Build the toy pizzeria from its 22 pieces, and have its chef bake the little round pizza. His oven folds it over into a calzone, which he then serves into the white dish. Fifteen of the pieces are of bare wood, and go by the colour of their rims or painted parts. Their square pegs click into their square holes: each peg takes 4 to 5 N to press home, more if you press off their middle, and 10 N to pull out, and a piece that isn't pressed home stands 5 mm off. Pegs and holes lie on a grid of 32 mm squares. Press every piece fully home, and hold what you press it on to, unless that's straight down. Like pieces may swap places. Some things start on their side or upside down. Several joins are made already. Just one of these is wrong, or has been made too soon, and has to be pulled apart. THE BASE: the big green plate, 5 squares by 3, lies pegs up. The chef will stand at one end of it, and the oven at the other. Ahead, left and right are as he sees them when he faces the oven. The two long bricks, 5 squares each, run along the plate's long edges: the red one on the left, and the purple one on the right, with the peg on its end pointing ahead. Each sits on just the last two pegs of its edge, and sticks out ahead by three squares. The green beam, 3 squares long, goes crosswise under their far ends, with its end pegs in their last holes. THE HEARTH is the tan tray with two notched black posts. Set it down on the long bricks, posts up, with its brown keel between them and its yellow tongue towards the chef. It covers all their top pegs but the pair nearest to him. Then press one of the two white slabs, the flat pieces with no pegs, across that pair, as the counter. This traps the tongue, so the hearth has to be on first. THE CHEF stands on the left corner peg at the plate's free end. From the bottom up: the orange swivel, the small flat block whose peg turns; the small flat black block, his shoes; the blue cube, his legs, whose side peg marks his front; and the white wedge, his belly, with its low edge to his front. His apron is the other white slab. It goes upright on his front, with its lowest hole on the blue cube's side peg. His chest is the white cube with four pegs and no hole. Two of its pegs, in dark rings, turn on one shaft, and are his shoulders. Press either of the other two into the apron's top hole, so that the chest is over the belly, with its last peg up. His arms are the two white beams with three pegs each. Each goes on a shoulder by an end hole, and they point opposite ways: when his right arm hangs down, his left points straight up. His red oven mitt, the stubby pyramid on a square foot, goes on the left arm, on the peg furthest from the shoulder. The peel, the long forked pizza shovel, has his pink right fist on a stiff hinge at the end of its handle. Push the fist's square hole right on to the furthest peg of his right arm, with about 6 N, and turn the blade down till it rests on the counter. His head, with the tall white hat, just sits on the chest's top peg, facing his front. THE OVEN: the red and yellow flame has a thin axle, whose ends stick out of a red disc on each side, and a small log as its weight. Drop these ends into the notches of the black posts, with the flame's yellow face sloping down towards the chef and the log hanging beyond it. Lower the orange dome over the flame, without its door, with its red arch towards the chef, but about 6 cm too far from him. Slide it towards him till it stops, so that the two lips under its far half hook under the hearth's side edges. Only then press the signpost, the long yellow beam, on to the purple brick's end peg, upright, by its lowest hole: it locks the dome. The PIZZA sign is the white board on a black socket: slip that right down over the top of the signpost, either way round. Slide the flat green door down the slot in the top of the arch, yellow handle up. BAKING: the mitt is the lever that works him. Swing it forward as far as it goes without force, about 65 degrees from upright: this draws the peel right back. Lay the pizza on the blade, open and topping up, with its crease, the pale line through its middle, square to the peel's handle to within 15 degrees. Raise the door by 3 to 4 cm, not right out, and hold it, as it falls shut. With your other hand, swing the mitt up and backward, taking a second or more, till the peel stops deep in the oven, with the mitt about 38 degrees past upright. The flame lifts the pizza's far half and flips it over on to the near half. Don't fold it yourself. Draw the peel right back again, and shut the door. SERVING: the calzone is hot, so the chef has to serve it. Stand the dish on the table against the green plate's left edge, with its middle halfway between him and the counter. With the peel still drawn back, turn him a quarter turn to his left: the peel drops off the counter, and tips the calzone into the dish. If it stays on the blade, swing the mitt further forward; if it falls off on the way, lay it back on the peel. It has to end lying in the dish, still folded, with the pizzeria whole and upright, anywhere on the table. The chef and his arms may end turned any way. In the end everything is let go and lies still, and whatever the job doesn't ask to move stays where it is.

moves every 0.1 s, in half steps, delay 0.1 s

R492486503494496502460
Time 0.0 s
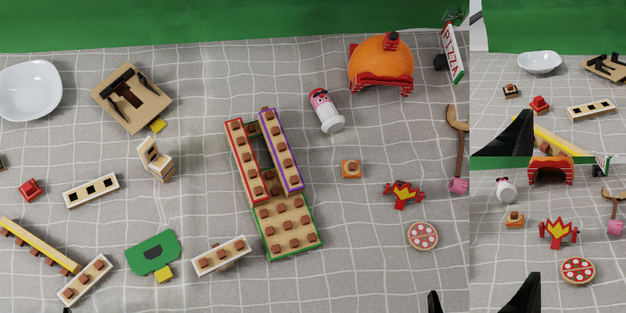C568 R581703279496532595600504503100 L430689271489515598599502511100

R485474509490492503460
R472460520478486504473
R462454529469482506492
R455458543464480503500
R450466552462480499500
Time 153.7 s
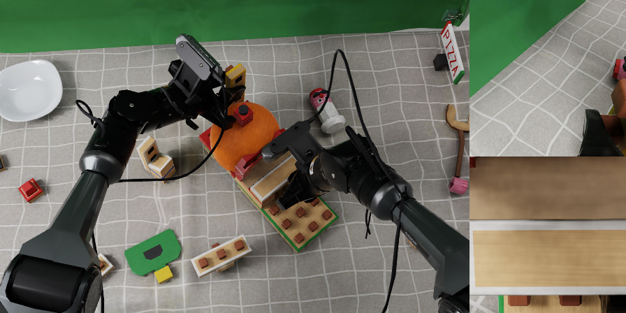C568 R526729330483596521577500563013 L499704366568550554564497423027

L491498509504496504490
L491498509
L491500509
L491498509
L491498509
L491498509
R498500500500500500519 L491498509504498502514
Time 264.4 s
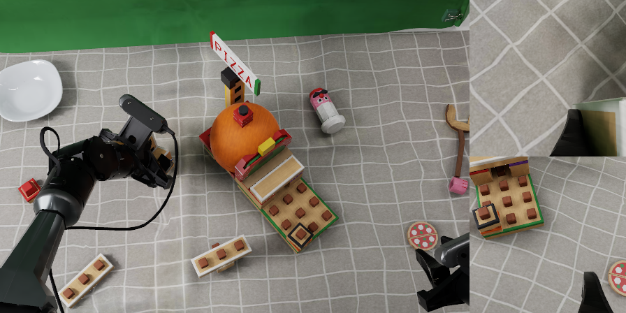C568 R567694294471571564591500541036 L465723341531586539579499439047

L500492494
L500494496
L500494494
L502494494
L500494494
L500494496
L500494494
L500494494
L500494496
L500494496
L500494496
L516486479
L529478462498504502490
L546472443498504502490
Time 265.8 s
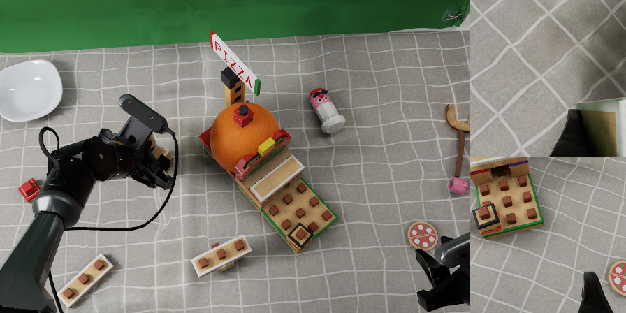C568 R567694294471571564591500541036 L466720339531586540579500438047

L553474432496506502490
L555476428494506502490
L559478434496506502490
L563480436496504504490
L565482439496504504490
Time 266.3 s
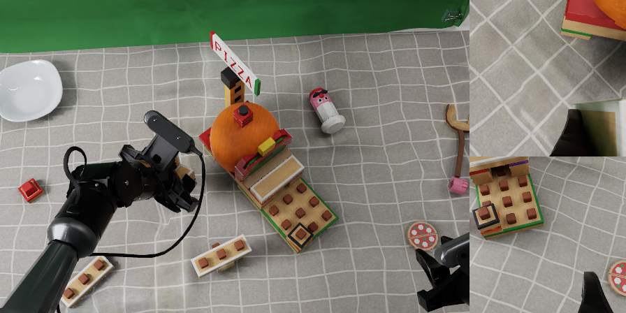C568 R567694294471571564591500541036 L479714327532587538576500435047

L543490455496502502490
L545492457496504502490
L553490456
L566486449
L547490459
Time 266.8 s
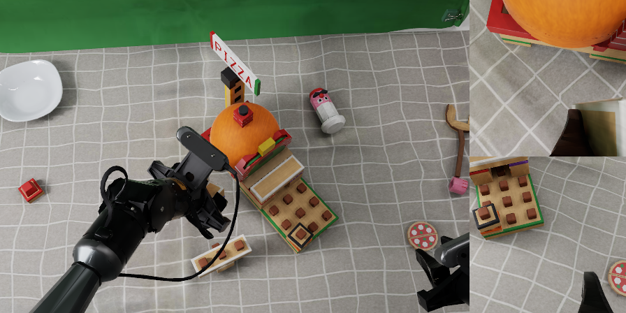C568 R567694294471571564591500541036 L489711319533587536575499434047

L551488468500502502490
L560488470
L576484470502504500490
L556488478
L555496482
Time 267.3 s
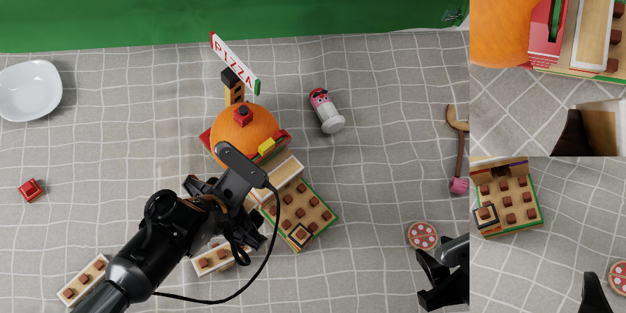C568 R567694294471571564591500541036 L504707312534587536574499433047

L564498481
L576498479500502500490
L557500482
L549504490
L545508493502500502490
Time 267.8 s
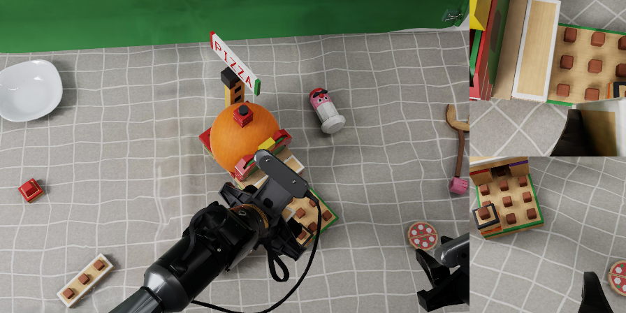C568 R567694294471571564591500541036 L516706309534587536573499432047

L545508493
L541508493502502500490
L530508496
L518514497
L510518501
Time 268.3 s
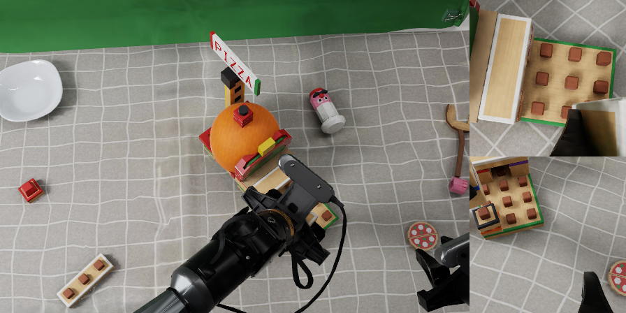C568 R567694294471571564591500541036 L523707308535587536573499432047

L506520500
L506520502
L506524500
L506526500
L504520498
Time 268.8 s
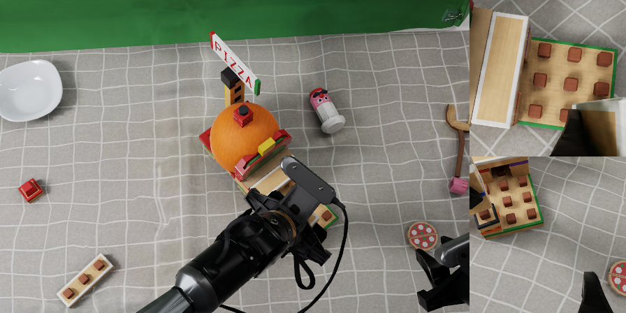C568 R567694294471571564591500541036 L523710308534586536573499432047

L504514498
L504510498
L504510498
L502510498
L502510498
L502508498
L504508500
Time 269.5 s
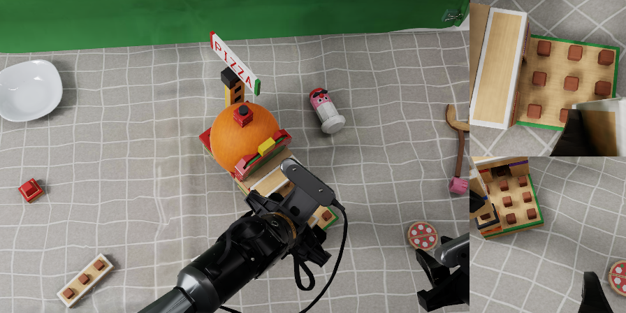C568 R567694294471571564591500541036 L524711308534587536573500432047

L504508500
L504508500
L504506500
L504506500
L502506498
L502504498
L502504498
L502504498
L502506498
L502504498
L500504500
L500504500
L500504500
L500504500
L500508498
L500510498
L502512498500498500490
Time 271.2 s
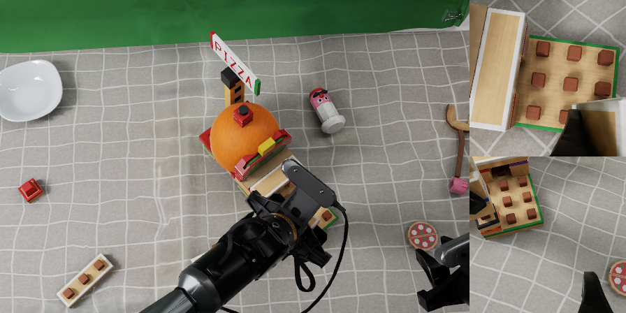C568 R567694294471571564591500541036 L524712308534586537573500432047

L502512498
L502512498
L502512498
L500514498498500502490
L498514496498500504490
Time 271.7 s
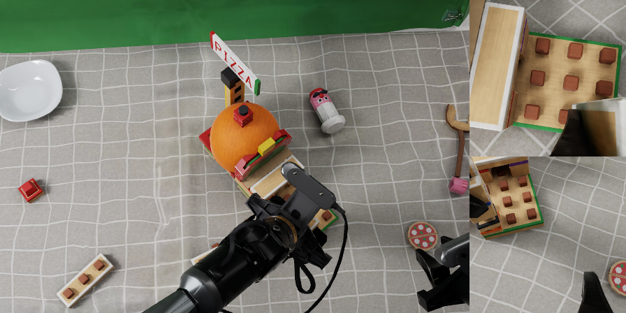C568 R567694294471571564591500541036 L524713308534586537574500432047

L498510496
L498508496
L498502498
L500498498
hold
hold
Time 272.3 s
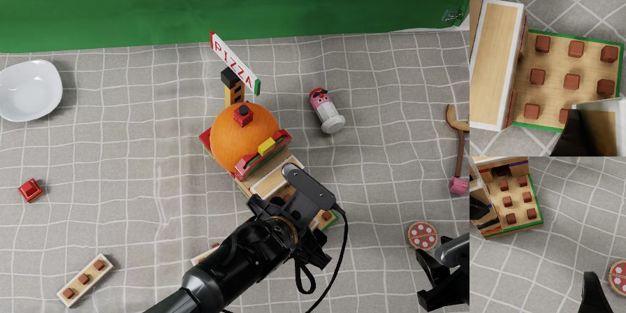C568 R567694294471571564591500541036 L524714308533587537574500433047

hold
hold
hold
hold
hold
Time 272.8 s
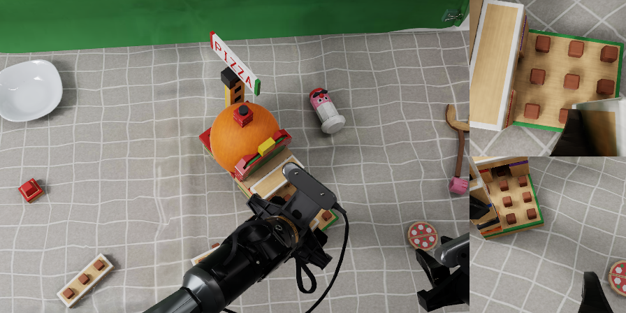C568 R567694294471571564591500541036 L524714308533587537574500433047

hold
L500506498502500498490
L500510500
L498522498500498500490
L494532496498498504490
L492536493496500506490
L491540491494500506490
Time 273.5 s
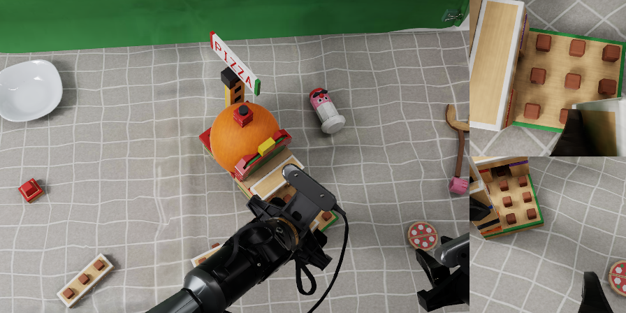C568 R567694294471571564591500541036 L524715308533587537574501433047

L489546491491500507490
L487550489491500509490
L485552487491500509490
L483552487491500511490
L483552487489500509490
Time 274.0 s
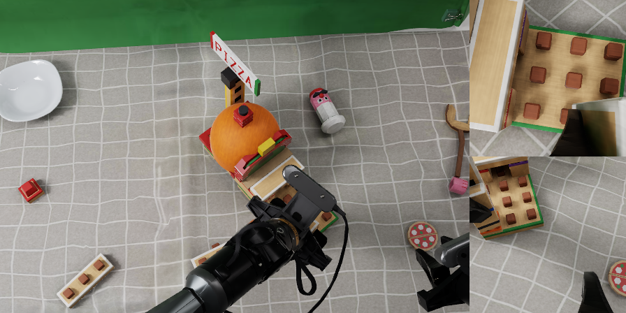C568 R567694294471571564591500541036 L524716308532587537574501433047

L483552487489500509490
L483552487489500509490
L483552487489500509490
L489534491494500506490
L494518496498500502490
L496504498500500500490
L500492502502500496490
L500490500
L500488500
L500494500
L500498500
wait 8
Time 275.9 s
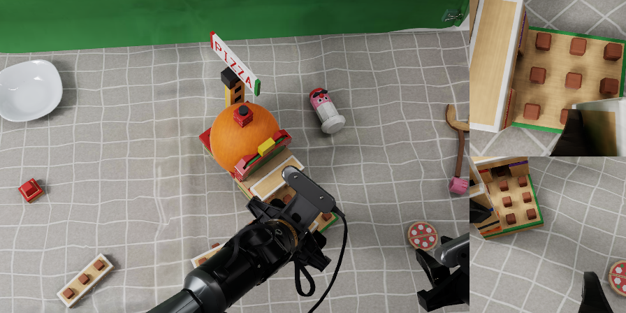C568 R567694294471571564591500541036 L524716308533587538574501433047

hold
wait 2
L500498502500500500520
L500498502500500500520
L500498502500500500513
hold
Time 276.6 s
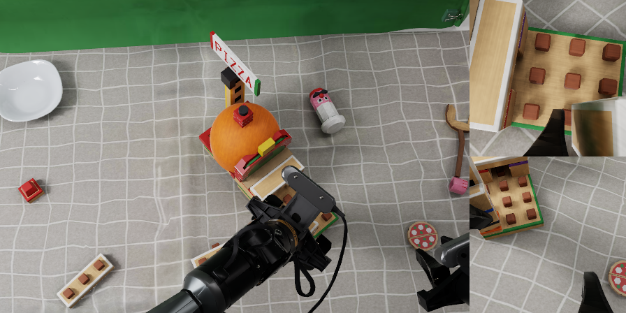C568 R567694294471571564591500541036 L524716308533586538574501433066

hold
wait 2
R490486505500494498522 L490482493
R479472513498486498522 L483466485
R463450517496472494511 L476448476
R452442521491462489500 L470444468
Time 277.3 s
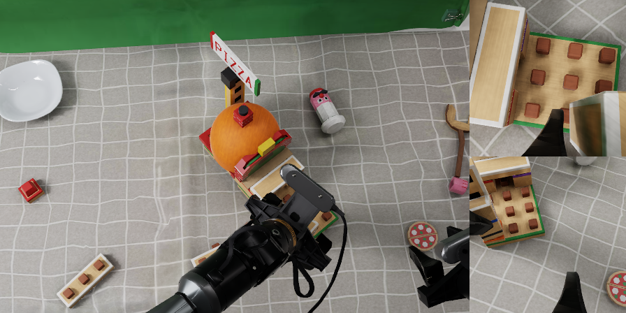C568 R565688296468569565589499545057 L523710307535585539574500433066

R444442520489456487500 L467446463496500504500
R443446518489454485500 L467446461496500506500
R443460516489454483500 L455452461496500506500
R445470516491454483500 L441458462496498504500
R463488509493466487500 L450474472
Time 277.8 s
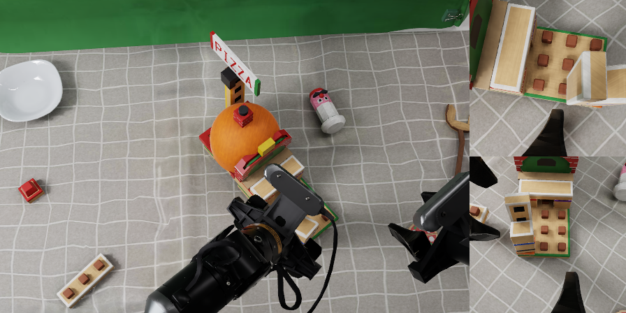C568 R554676302457574551574496567057 L517697301535585539575500434066

R467498508495470488500 L441486478
R463502507495470490500 L429490481496496504500
R459502511495468490500 L417490480496494502500
R457508511495468490500 L411492481498492500500
R453512509497466490500 L409496483498492500500
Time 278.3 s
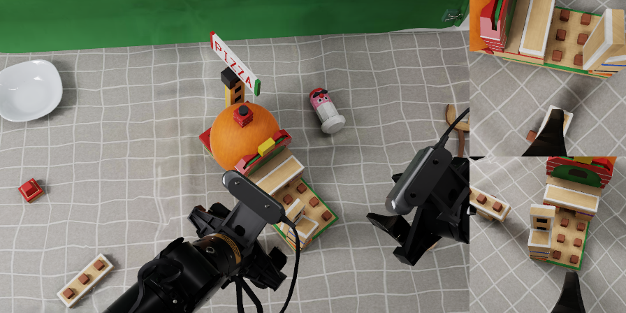C568 R545674306451578539556494582057 L502691297535585540577499436066

R453514509497466490500 L411498485498492500500
R451516508497466490500 L413500490500490498500
R449518506497466490500 L413504490500490498500
R449518506497466492500 L412506492500488498500
R450520504497466492500 L412508492504488496500
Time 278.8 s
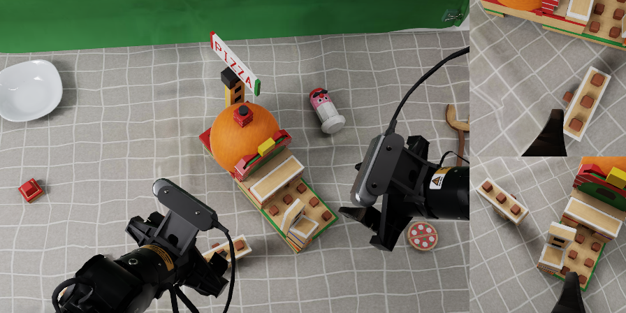C568 R535675309448581528537492593057 L483689294533584544582497443066

R450522502497466492500 L414508492506486494500
R446524500496466494500 L414510492506486494500
R446528496496466494500 L417510488508484495500
R444530494496466494500 L417512484510482497500
R444532492496466494500 L419514482512482497500
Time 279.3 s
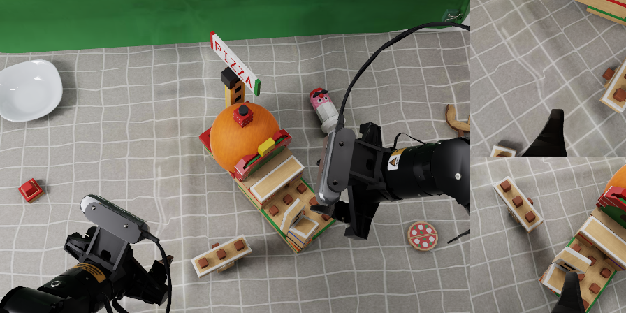C568 R524679311447583516516491598057 L464690292531580552588496453066

R445540490496464496500 L419516478512480497500
R445546486494464496500 L420518474514478497500
R449548484494466496500 L426520474514478499500
R447556480494464494500 L441518480512482501500
R446564476494462494500 L453516483510484501500
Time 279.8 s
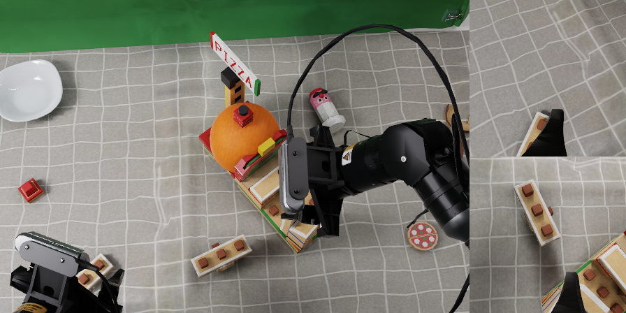C568 R514688310447585503494492599057 L448693286523573564595499468066

R454560477494466496500 L467512486508488501500
R456564473492466495500 L480510493504494500500
R456566471492466495500 L492508497
R458568469492466495500 L498506500
R464564469494470498500 L498506500
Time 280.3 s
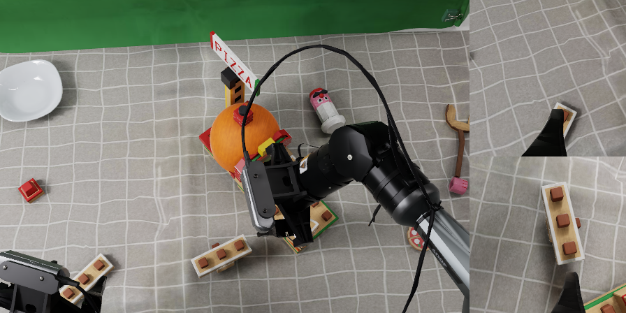C568 R505701307451586488471497596057 L444694285520571568596500472066

R470554472494474498500 L498506500
R476544474496480498500 L500506500
R480538476496484498500 L500506500
R483530481496486500500 L500506500
R485526483496490500500 L498506500
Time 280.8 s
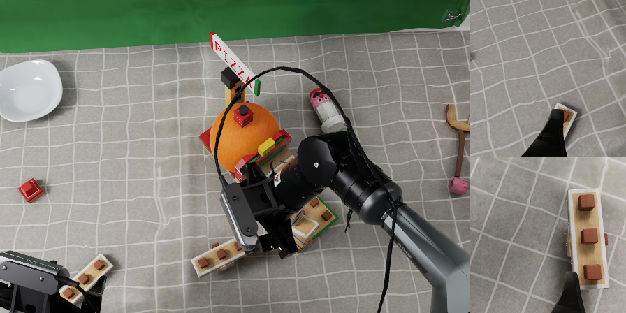C568 R500710303454587480459499591057 L444694285520571568596500472066

R487524485498492500500 L498506500
R489522487498494500500 L498506500
R489522485 L498506500
R491526483496496498500 L498506500
R493524483496496498500 L500506500
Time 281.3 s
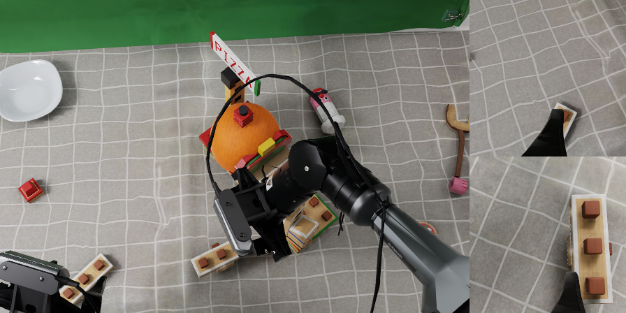C568 R498713302454587480457498590057 L444694285520571568596500472066

R495520486496496498500 L500506500
R499514488 L500506500
R499512488 L498504500
R501510488 L498504500
R501510488 L498504500
R499510488 L500504500
R499510488 L500504500
R501510488 L500504500
R501510488 L500504500
R501510488 L500504500
R501510488 L500504500
R501510488 L500504500
R499508488 L498504500
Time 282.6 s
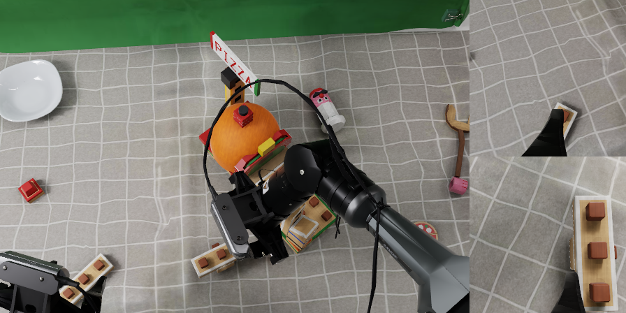C568 R497714301455587479457499590057 L444694285520571568596500472066

R499506492 L498504500
R500502496 L500504500
L500504500
L500504500
R494514496 L500504500
R486526493 L500504500
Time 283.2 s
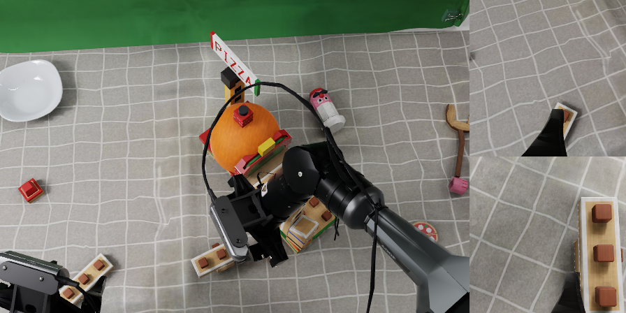C568 R497715301455587478456500590057 L444694285520571568596500472066

R483536489 L498504500
R481538491 L498504500
R481536491 L500504500
R479536490 L500504500
R484526493 L500504500
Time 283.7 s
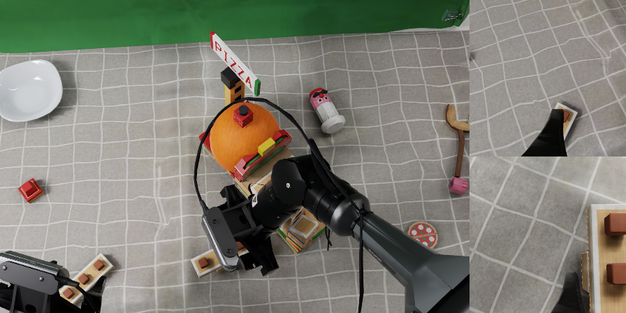C568 R494722298455587478456500590057 L444694285520571568596500472066

R488518495 L500504500
R494508498 L500504500
R498504498 L500504500
R500502500500500502460 L500504500
R500502500500500502460 L500504500
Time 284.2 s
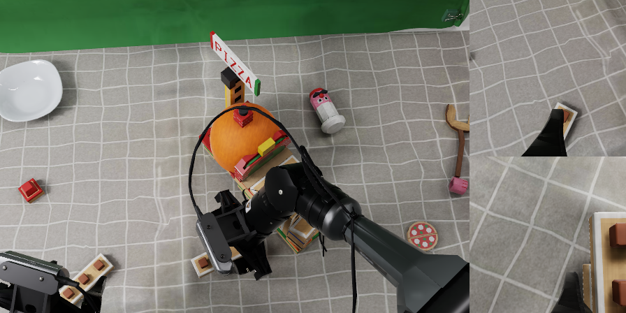C568 R492725298455587478456500590042 L444694285520571568596500472066

R500500500500500500476 L498504500
R502500500500500500488 L498504500
R502500500498500500488 L500506500
R502500502500500500488 L500504500
R502492502 L500504500
R500486502 L500504500
R500468502 L500504500
R502452502 L500504500
R502456502 L500504500
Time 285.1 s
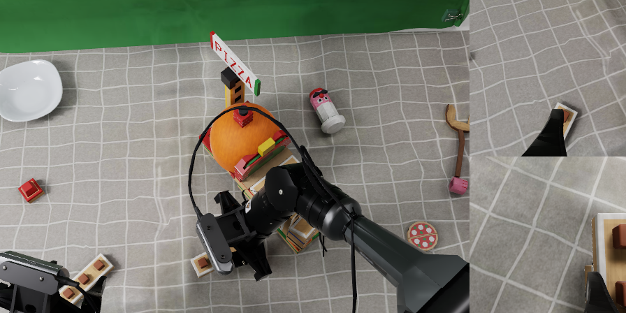C568 R492723297455586477455501590031 L444694285520571568596500472066

R504466502 L498504500
R504478502 L498504500
R504482504 L500504500
R504482504 L500504500
R504482504 L500504500
R504482504 L500504500
R504482504 L500504500
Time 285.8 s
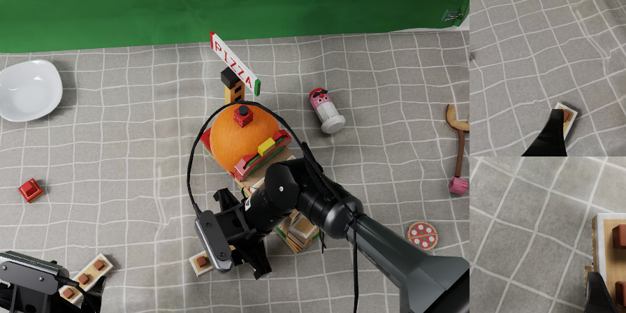C568 R492721297455586477455501590031 L444694285520571568596500472066

R502486504 L498504500
R502488502 L498504500
R502488502 L500504500
R502488502 L500504500
R502488502 L500504500
R502488502 L500504500
R502490502 L500504500
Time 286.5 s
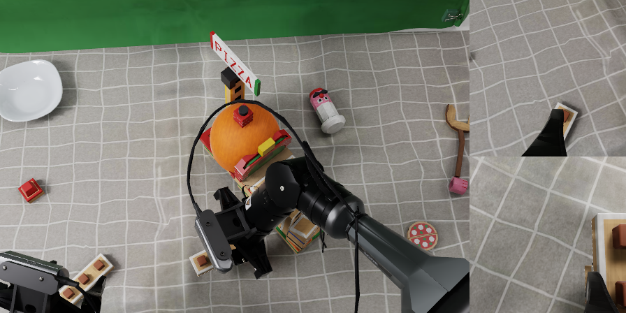C568 R492720297455586477455500590031 L444694285520571568596500472066

R502494502 L500504500
L500504500
L500504500
L500504500
R490488493498508502490 L500504500
R483476485498516502490 L500504500
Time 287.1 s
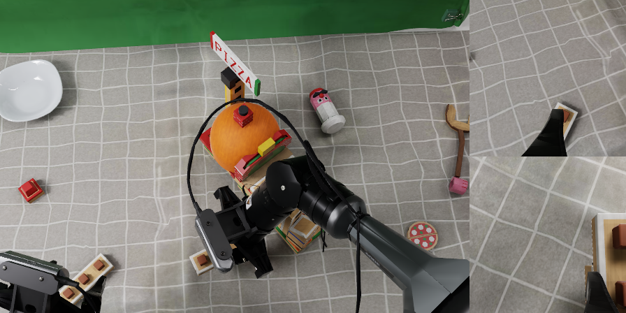C568 R492719297455586478456500590031 L444694285520571568596500472066

R472456472494528504490 L500504500
R463446459492536505490 L500504500
R470460468494530506490 L500504500
R472460466491532507490
R471454460489534509490
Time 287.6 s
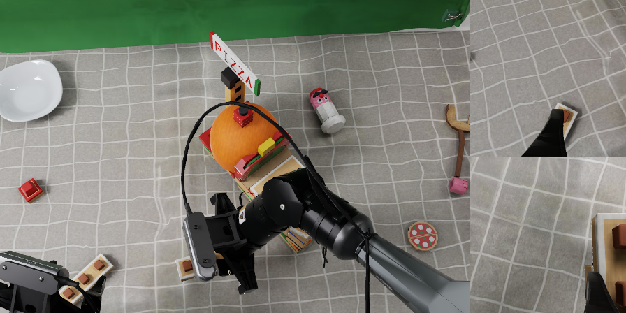C568 R487709291449584484473503596031 L444694285520571568596500472066

R474462466491530507490
R473454462489532511490
R473448458485534513490
R476460466487528511490
R477454460485530513490
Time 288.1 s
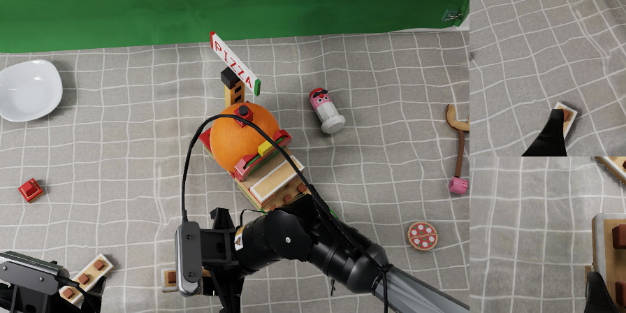C568 R483699284442581489492508599031 L444694285520571568596500472066

R477450454483534515490
R483460465485528513490
R483454463483528515490
R485450457479530516490
R487462465483526515490
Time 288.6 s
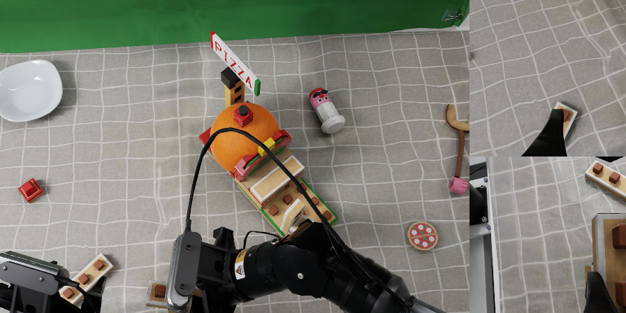C568 R480689276435576493510517598031 L444694285520571568596500472066

R487456461481526517490
R489448457477530518490
R490460467481522515490
R493456465479524516490
R495452460475526518490
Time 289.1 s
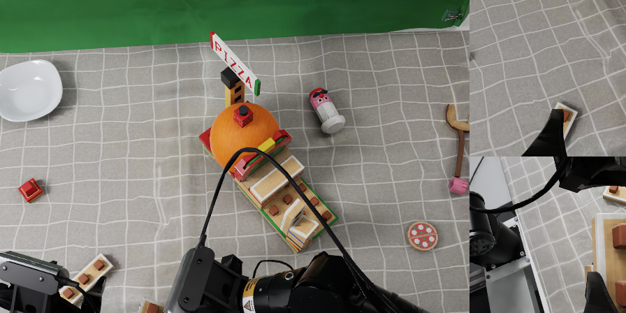C568 R479679266427568496525532591031 L444694285520571568596500472066

R498444450468530522490
R500440450466530524490
R501448462464530523490
R500454472464532523490
R497466490464532521490
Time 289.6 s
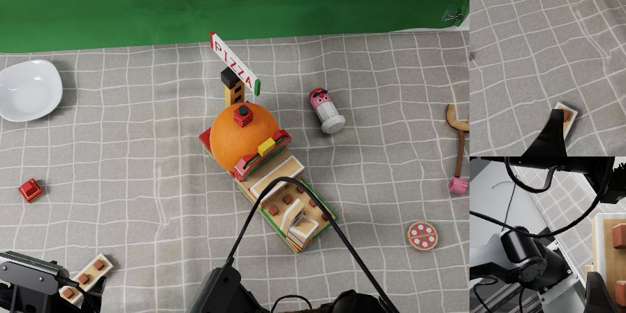C568 R479668257418558497535553577031 L444694285520571568596500472066

R496472502464534519490
R495484520467536518490
R494492530469536516490
R493500542471538516490
R493502548471538516490
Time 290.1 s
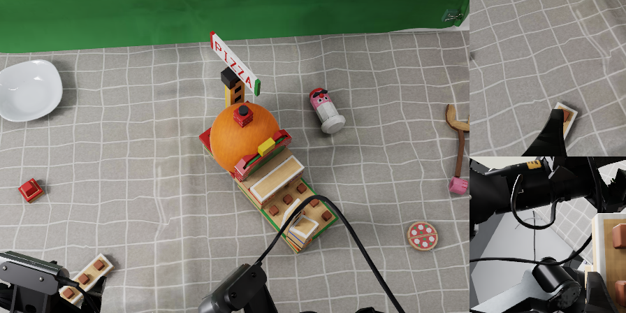C568 R479664258413549505544572553031 L444694285520571568596500472066

R496502552471540518490
R498502554471540518490
R502504556470540520490 L506486502498496494500
R504502556472540520490 L512474505499492486500
R506504557472538520490 L522458508498486474500
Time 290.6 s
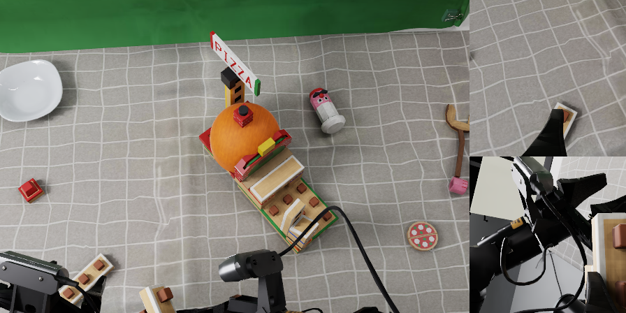C568 R479665268411542519546586522031 L444693285520570569597498474066

R508502557472538520490 L531450508494486468500
R512504559474538520490 L538452507491484459500
R512506559474538522490 L542460507487484457500
R516508557474538522490 L544468507485484455500
R518510555474538522490 L544472507485484455500
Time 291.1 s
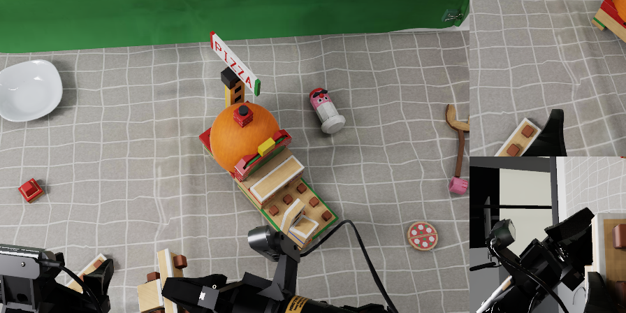C568 R481665277413535534535593494031 L450684288528566569595473487066

R520510558474538524490 L544472505485484455500
R524508560476538524490 L544472505485486455500
R526506560476538526490 L544472505483486455500
R528508558476538526490 L546470505483486457500
R530510556478536528490 L546470503481488457500
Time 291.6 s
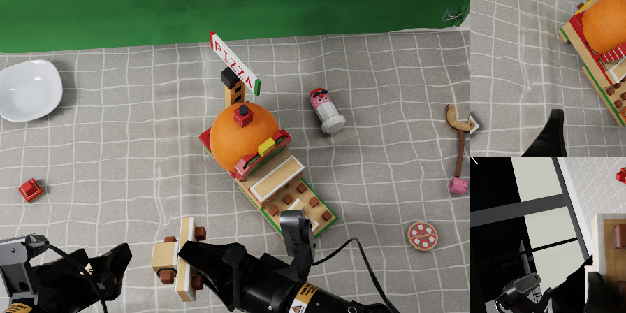C568 R485666287417529549514594469031 L458678289540561568583444502066

R532510554480536527490 L544470503481488457500
R534510553480534529490 L544470501479488456500
R534510551484534527490 L544470501479490456500
R531510544486528523490 L544468499477490456500
R525508536491524517490 L544468499477492458500
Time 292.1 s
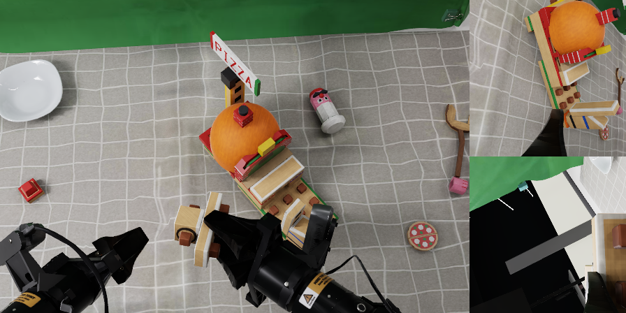C568 R492666296425522562488588455031 L465672291550556566562423518066

R516510525493516510490 L546468497477492458500
R511510517498510504490 L546468497477492458500
R505512512 L544468497475494458500
R505512510 L542466497475494460500
R505512510 L532474496482498473500
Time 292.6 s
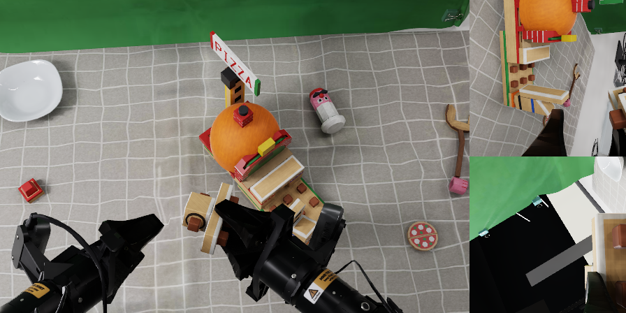C568 R493666298427520565481586452031 L472666291560549563535413535066

R503512510 L531480494482500475500
R503510510 L529482494484500477500
R503510510 L529480494484500479500
R503510510 L526488498489502485500
R503510510 L524496502493504491500
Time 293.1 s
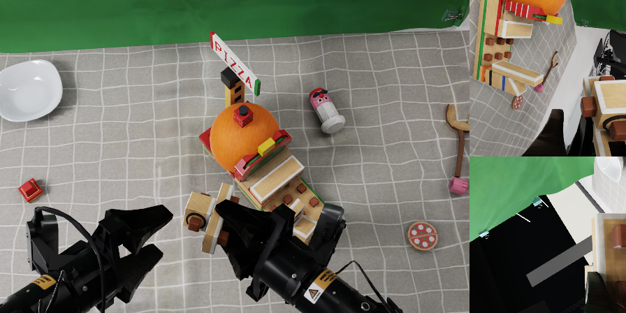C568 R493666298427520565481586452031 L477663292565546560521413544066

R503510510 L522500506496504496500
R503510510 L519500509
R501510508 L519500511498500496500
R502508504 L513498509
R500504502 L510496505
